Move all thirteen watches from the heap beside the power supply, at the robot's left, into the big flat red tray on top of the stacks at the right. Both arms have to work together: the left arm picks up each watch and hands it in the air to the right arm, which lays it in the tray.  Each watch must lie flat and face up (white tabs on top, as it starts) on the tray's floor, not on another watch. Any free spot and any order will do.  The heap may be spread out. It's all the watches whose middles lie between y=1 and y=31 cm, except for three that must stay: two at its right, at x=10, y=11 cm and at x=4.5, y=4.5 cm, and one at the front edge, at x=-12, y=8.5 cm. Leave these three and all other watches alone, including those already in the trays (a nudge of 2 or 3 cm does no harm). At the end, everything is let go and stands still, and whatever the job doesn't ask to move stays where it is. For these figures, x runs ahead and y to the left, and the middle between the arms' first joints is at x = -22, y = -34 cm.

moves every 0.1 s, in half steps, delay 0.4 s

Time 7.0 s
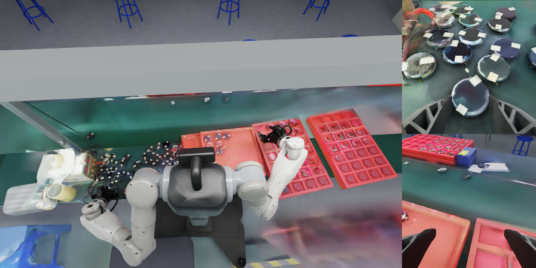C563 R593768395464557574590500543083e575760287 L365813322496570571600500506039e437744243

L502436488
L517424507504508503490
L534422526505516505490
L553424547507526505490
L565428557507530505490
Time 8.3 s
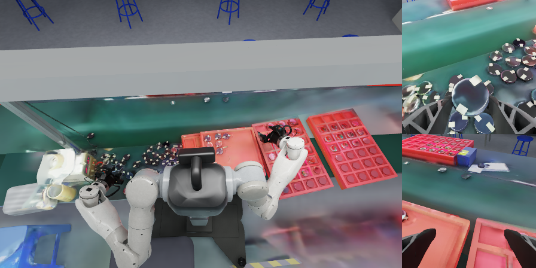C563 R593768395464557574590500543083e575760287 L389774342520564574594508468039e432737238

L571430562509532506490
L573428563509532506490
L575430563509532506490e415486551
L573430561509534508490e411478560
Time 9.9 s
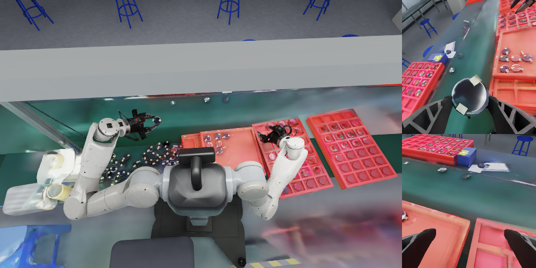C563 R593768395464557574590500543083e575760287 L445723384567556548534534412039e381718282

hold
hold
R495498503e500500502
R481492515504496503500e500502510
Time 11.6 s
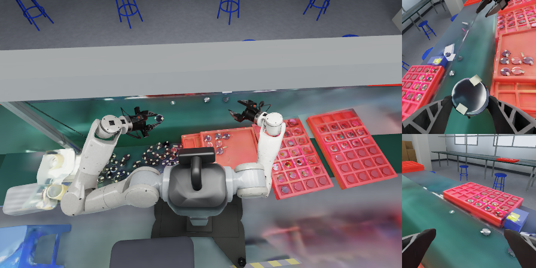C563 R542739420428528563565497576083e573760314 L447722385567557548534535412039e380715285

R336412452520456491500e495444590
R346428440518458487500e494436586
R360446430517462483500e495432580
R373466424516464478500e496426574
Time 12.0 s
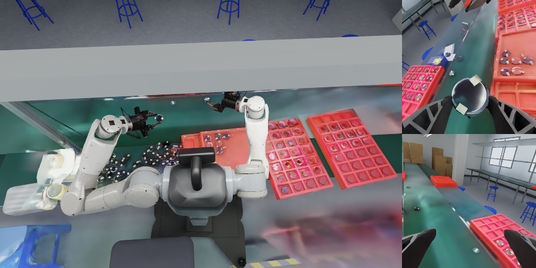C563 R506717419411518542539485591083e572753332 L447722385567557548534535412039e380715285

R389484425514468476500e497420566
R406502430513472472500e498416559
R423520437513476470500e499416553
R438532447511482469500e499416542
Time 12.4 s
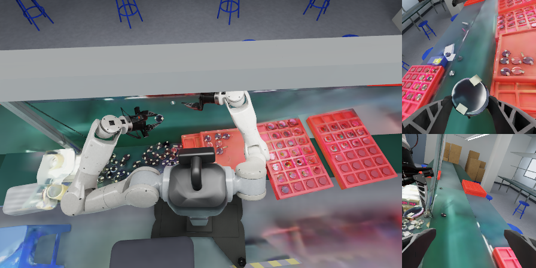C563 R475703406404523517510472595083e571741349 L447722385567557548534535412039e380715285

R454542458509486469500e500416535
R471546469509490469500e501418529
R485550483509494469500e503422521
R495550493509498471500e501426516
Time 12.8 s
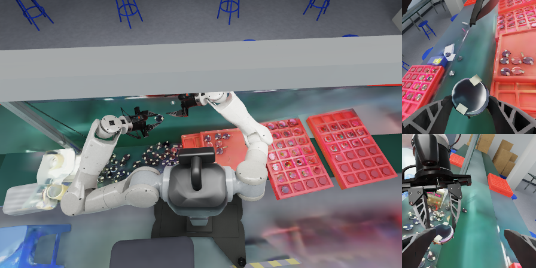C563 R457704392408540501485464592083e570725361 L447722385567557548534535412039e380715285

R506548503509500473500e502432511
R511544508508502475500e503440507
R514538512506504479500e504448503
R516530513505504483500e504454501
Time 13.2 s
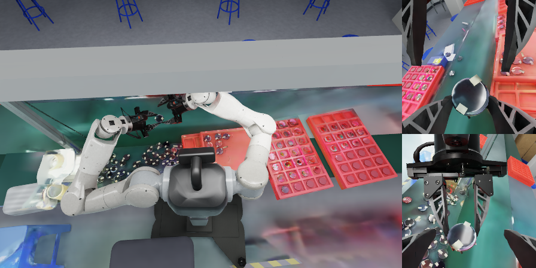C563 R451715385420561498470464588083e571708366 L447722385567557548534535412039e380715285

R516524515504504487500e504464499
R514516512504504490500e502474498
R509510510503502494500e502486498
R505504505e500494500
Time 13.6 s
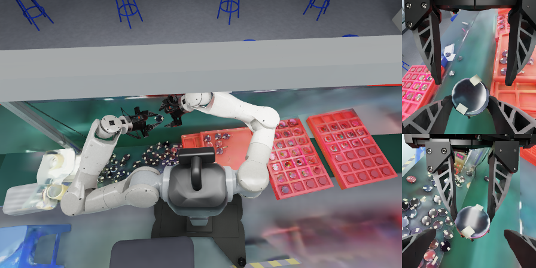C563 R453723386430572501466466588083e571697367 L447722385567557548534535412039e380715285

hold
hold
hold
hold
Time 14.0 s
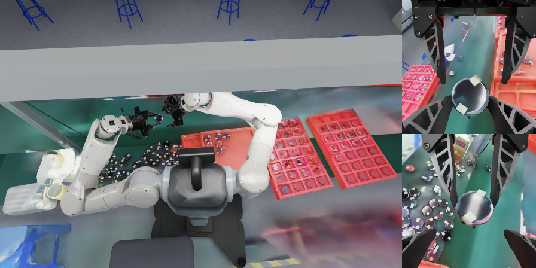C563 R455725388434575503466466587083e571693367 L447722385567557548534535412039e380715285

R481488495500500500469
R462474488500500500469
R466474486500500500481
R483484495
R494494501
R496496499e500488500
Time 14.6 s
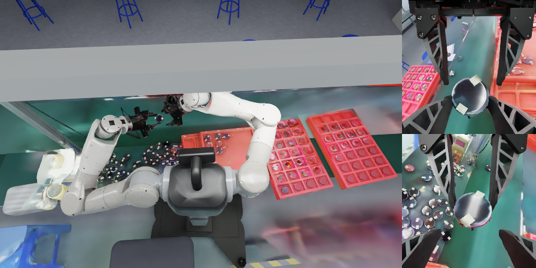C563 R453724387434575504466466588063e570692368 L447722385567557548534535412039e380715285

R498496500e502488498
hold
hold
hold
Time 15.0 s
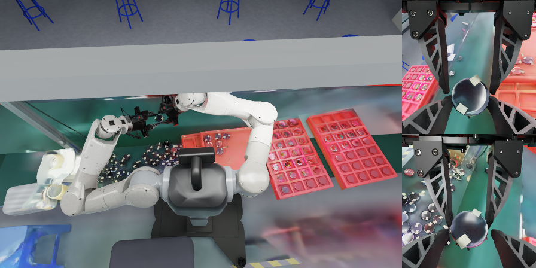C563 R450722386434575503466466588052e566691369 L447722385567557548534535412039e380715285

hold
R500500502500500500460
R500500502500500500460
R500500502500500500462
R500500500500500500463
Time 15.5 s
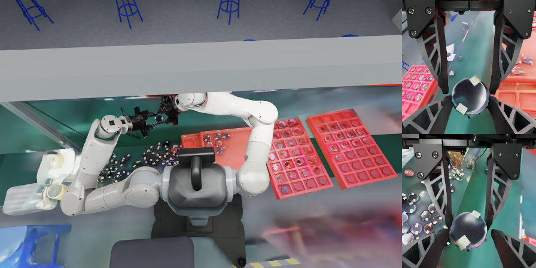C563 R450721386434575504466466587052e566689369 L447722385567557548534535412039e380715285

R500500500500500500463
R500500500500500500463
L500500500500500500520
L498500500500500500520
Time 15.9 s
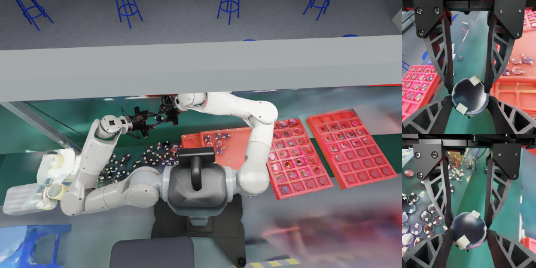C563 R450721386434575504466466587038e566689369 L447722385567556548534535413039e380715285

L498500500500500500517
hold
hold
hold
R507506505e504500499
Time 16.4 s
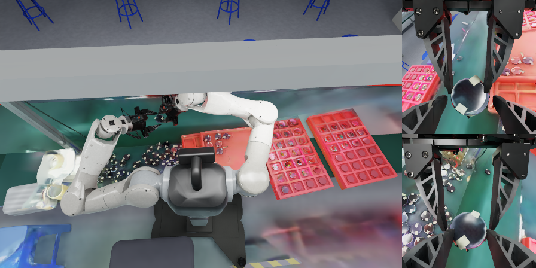C563 R450721386434575504466466587038e566689369 L447722385567557548534535412056e380715285

R527524519503502496490e519498493
R557550534504502490490e541496486
R590574543507502485490e559494477
R622594549505504483490e576494468
R649608541499504480490e588494456
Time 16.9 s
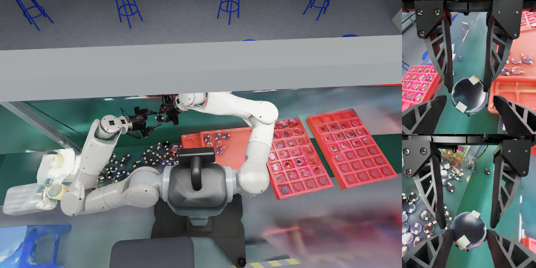C563 R452723388435576504466465588038e570689367 L447722385567556548534535412057e380715285

R672620525495504479490e595496443
R686626501491502480490e599500429
R694626469484502485490e597504417
R687620436479502490490e591508404
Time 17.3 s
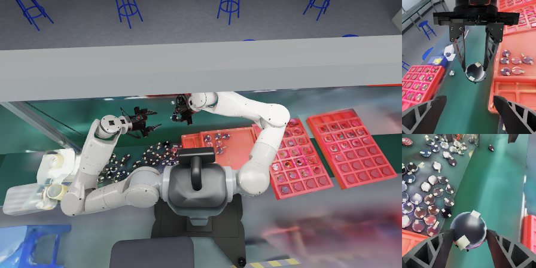C563 R471738397442581508464466587038e581688362 L447722385567556548534535413057e380715284

R672614405474502496490e582514396
R644600378471500503490e571520392
R610584360470500509490e558524392
R575568354471500515490e544526396
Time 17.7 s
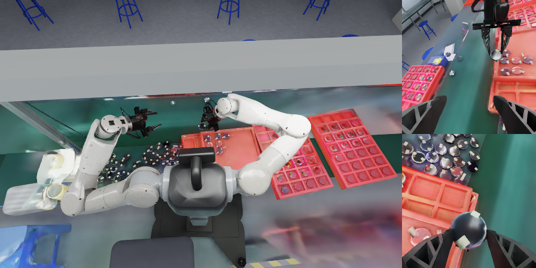C563 R514766394452588501462478590038e602689345 L447722385567556548534535412057e380715284

R544552357474500520490e532526402
R519534371478502521490e523526411
R502520393483500519490e514522427
R495512418487500516490e507516448
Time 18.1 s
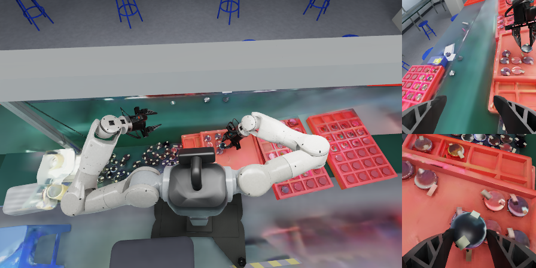C563 R536782371448584486463492592038e614693326 L447722385567556548534535412057e380715284

R494506450492500511490e503510468
R496502477e500506486
R499500494
hold
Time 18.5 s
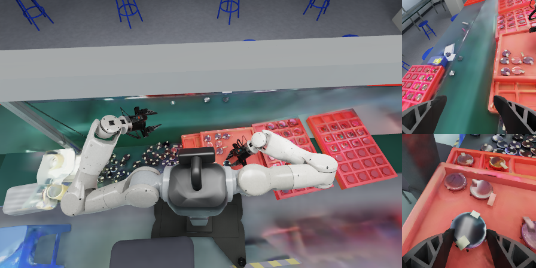C563 R540788348436573476464499593038e618698310 L447722385567556548534535412057e380715284

hold
hold
L495506503498496498500e503504496
L484524512497488491500e509520483
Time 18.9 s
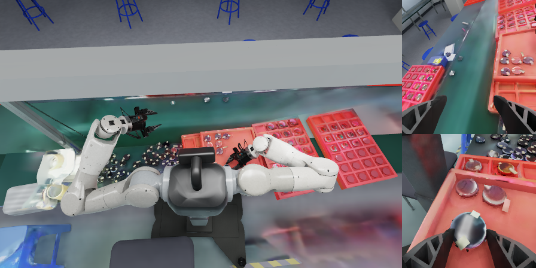C563 R539789343434571474464500593038e619698306 L447722385567556548534535412057e380716284

L464550520495478481500e520540465
L444580521492468474500e533554445
L425612514488456474500e547558425
L409640497486446473500e562554407
L395664470482440475500e577542393
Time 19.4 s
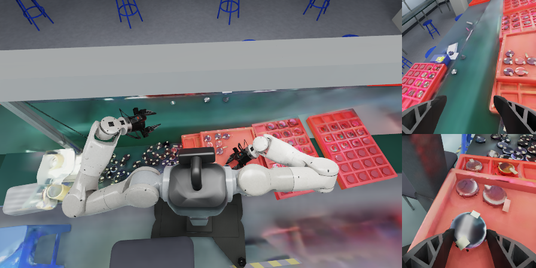C563 R539789343434571474464500593038e619698306 L444725387567554552541532414057e382719281

L387682435475436480500e590526387
L385688398472432485500e598506386
L391682364471432491500e603486391
L403664340470436495500e603470406
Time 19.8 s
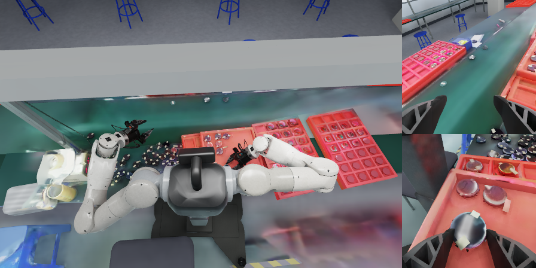C563 R539789343434571474464500593038e619698306 L427749389555546570572516432057e393729265

L420636333470444499500e594462422
L441606342473454504500e581460440
L460572372479466505500e561464460
L481540420488480502500e536478478
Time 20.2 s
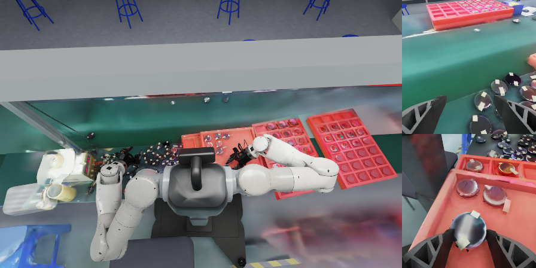C563 R539789343434571474464500593038e619698306 L403787366522557579597500474057e413730243

L493514470496492501500e513492492
L499504496
hold
hold
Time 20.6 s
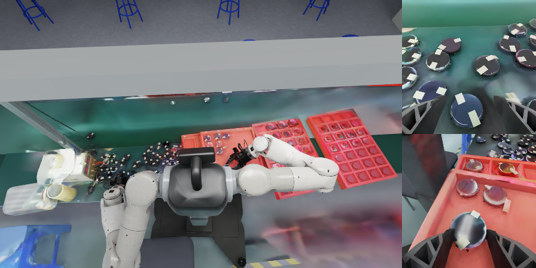C563 R539789343434571474464500593038e619698306 L391807336496570571600500505057e428723231

hold
R498502500 L502504502500502500494
R498504498 L501506504500502500494
R496504497 L501508504
R496506497 L501508504
R496506497 L499508504e507516505
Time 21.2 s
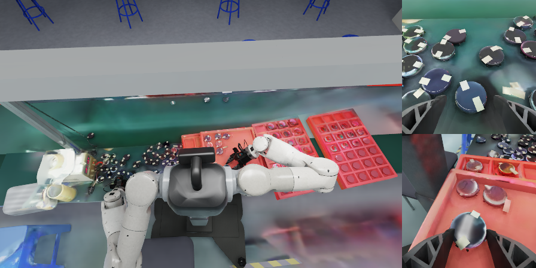C563 R539789343434571474464500593038e619698306 L391807335496571571600500506056e429722231

R499506496 L499508506e509516506
R498506498 L499508504
R498506498 L500508502
R498506498500502500490 L501508504
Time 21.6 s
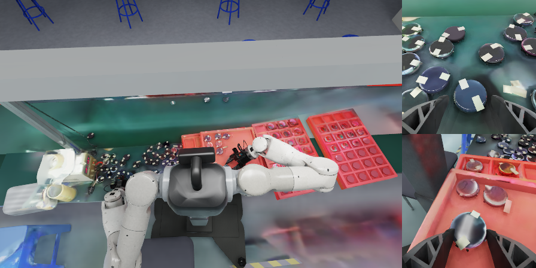C563 R539789343434570474464500593038e619698307 L391809335496571570600500505051e429723231

R498508498 L501508504
R497506495 L499508504
R497506495 L499508504
R498506498 L499508506
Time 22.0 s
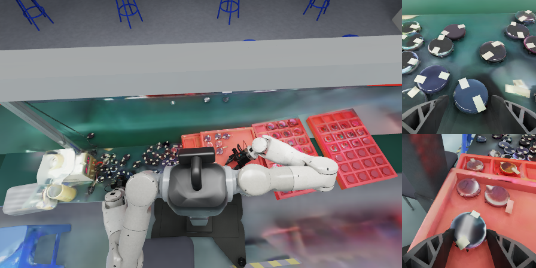C563 R538790342434570474464500593038e619698307 L391811336496571570600500505051e430725232

R498508498 L499504504
R500510498
R502510498
R502512500
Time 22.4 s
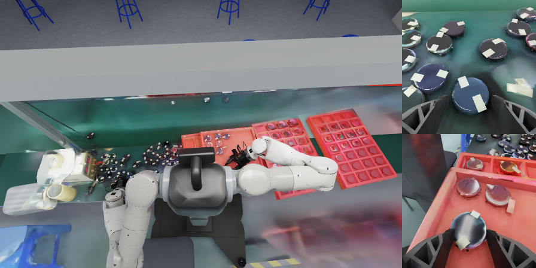C563 R538791342434570475464500593038e619698308 L391813336496571570600500505051e429726232

R500512500
R502512500
R502510500
R502508500
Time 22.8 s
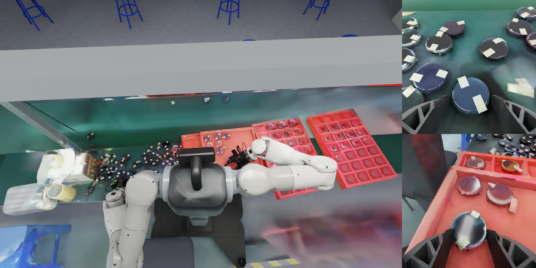C563 R538793342434570475464500593038e618698309 L391813336496571571600500505051e429727233

R500508500
R500508500
R502508500
R502508500
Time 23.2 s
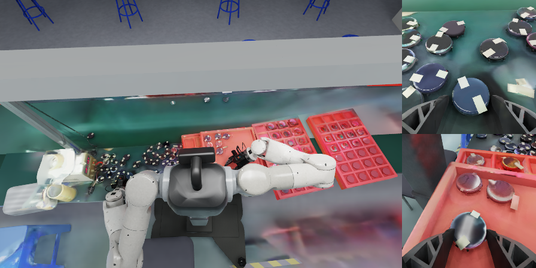C563 R538794342434570475464500593038e618698311 L391813336496571571600500505051e429727233

R502508500
R500506498
R500500500
hold
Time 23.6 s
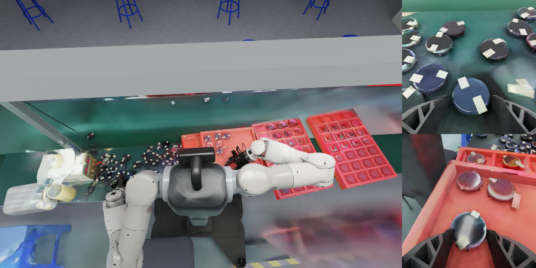C563 R538796342434570475464500593038e618698312 L390813336496571571600500505051e429727233

R502498500
hold
hold
hold
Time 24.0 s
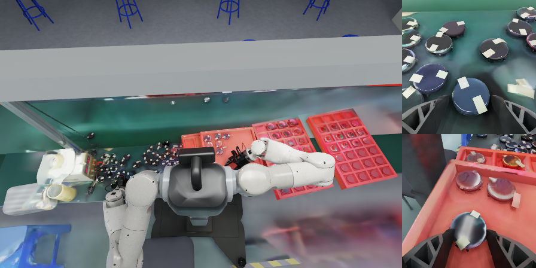C563 R538796342434570475464500593038e618698312 L390813336496571571600500505051e429727233

R500500502502500500515 L500500500500500500460
R500502502502500500515 L500500502500500500460
R498500502500500502513 L500500502500500500462
L500498500500500500462
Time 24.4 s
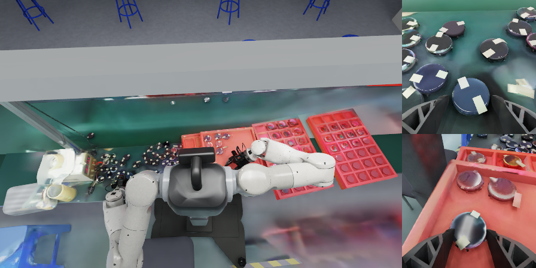C563 R538795342434570475464500593038e618698312 L390813336496571571600500505051e429727233

R502494500 L500488498500500500462
R502486498 L500478498
R500470502 L501454494
R501460504 L502434490
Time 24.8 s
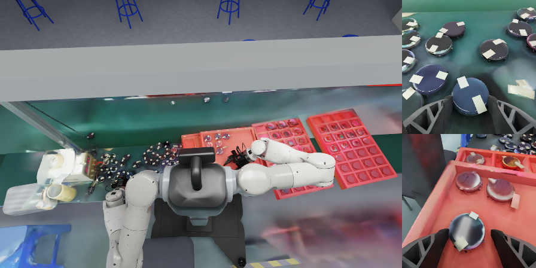C563 R538795342433570475464500593052e618698311 L390813337496571571600500505038e429727233

R481450519506500501500 L514416511504510503490
R459444530508500501500 L527406533505520505490
R434436544510500502500 L545410558507532505490e488496502
R422436556512498500500 L557420570509538508490e476514512
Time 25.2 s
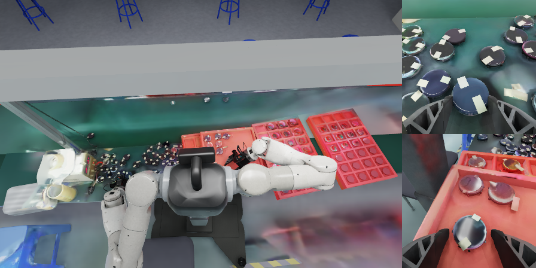C563 R539792341434570474464501593052e619698309 L390806336496571571600500506038e430724231

R417434563514498500500 L562422577513538508490
R417436563514498500500 L565422572513540508490
R419436564514498500500 L568424568511540508490
R419436564514498500500 L570424566511538506490
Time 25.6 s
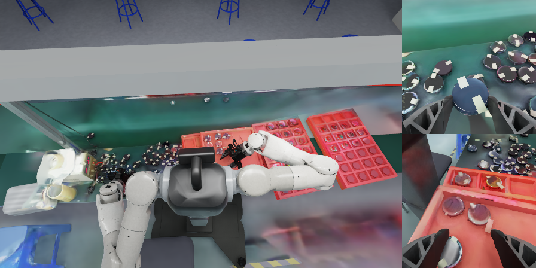C563 R529780348434571478466496594052e618697311 L397789343506568573599503489038e428719230

R420436566514498500500 L574422565511538506490e440520543
R420436568514500500500 L573424561511540508490e435520552
R418436567514500500500 L575422559513540508490
R418436565514500500500 L576424555511538508490
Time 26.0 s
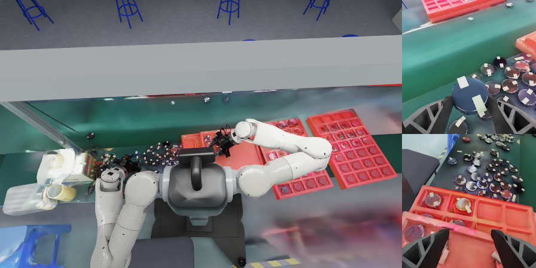C563 R510766363434573485465487593052e612690329 L412772359526563573591510459038e415721236

R415436563514500500500 L581424552511540508490
R413436559514500500500 L581424548513540508490
R408436552514500500500 L582426544511538508490
R405434547512500502500 L582428542509538508490
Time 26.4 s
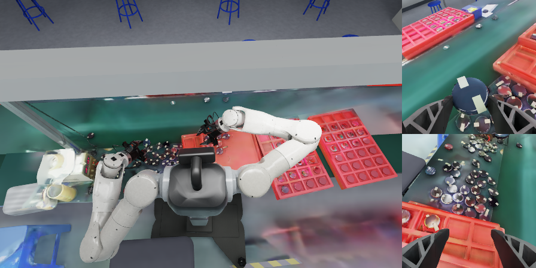C563 R494753375434575492465479592052e602682344 L428757371543559568575518437038e401723249

R412440532512500502500 L571436534511538508490
R421448521514500500500 L560444530511538508490
R440460506510500500500 L547460522507526505490
R453468500506500501500 L534474516506514503490
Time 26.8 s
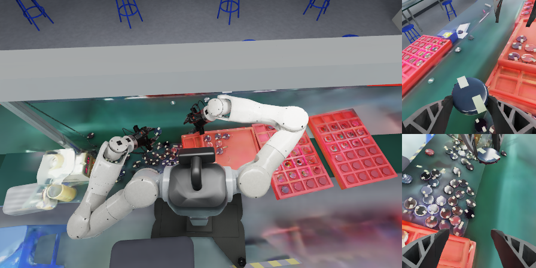C563 R478743385434575498465473590052e590676354 L443743380557557559556526421038e388720265

R470480497 L521484508502506500490
R480488497 L511490506
R490494500 L506496503
R496496501
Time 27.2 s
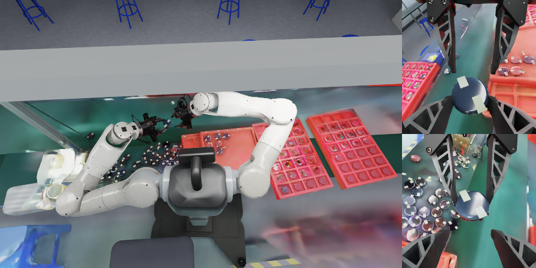C563 R463733388434575503466466588052e579672360 L456733385567556549535534413038e378709283

R498498502
hold
hold
hold
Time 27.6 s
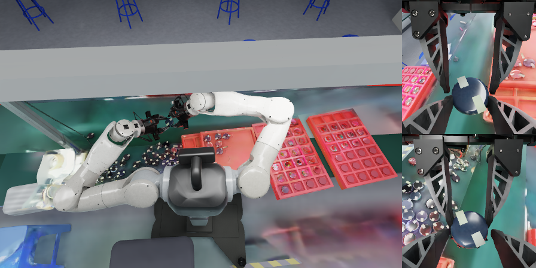C563 R461731387434575504465466587052e577671361 L458732386567556548534534413038e378706285

hold
R498498502500500500460
R498498500500500500460
R498498500500500500462
R498498500500500502463
R498500500500500502463
R498500500500500500463
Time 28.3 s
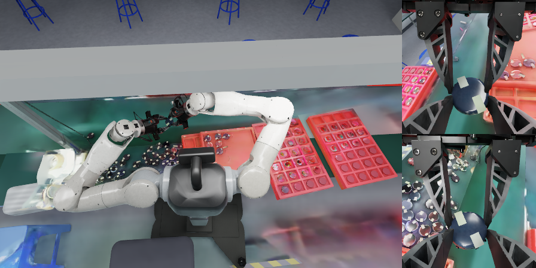C563 R461731387434575504466466587038e576670361 L458731386567556549535534413038e378706285

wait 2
L500500498500502500521
L500498498500502500521
L500498500500500500518
L497500504
hold
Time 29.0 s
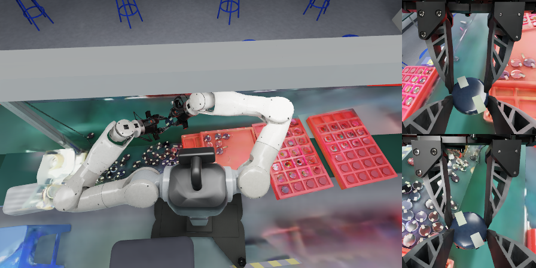C563 R461731387434575504466466588038e576670361 L458731386567556548534534413039e378706285

hold
hold
R515510507e511504496
R551536525498502500490e532512489
